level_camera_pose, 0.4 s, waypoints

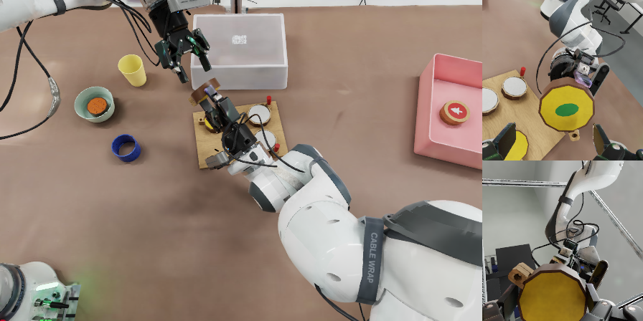R -92 632 434, -58 -43 69, 33 -90 -28, 76. L -113 625 477, 43 60 -68, -53 -45 -72, 84. Camera 867, 0 93 37, 100 0 0
R477658358442457569533410472076 L472656369543560432447455428084

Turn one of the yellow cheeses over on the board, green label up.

R479660359441460570532409474076 L472664363541563434445458427085
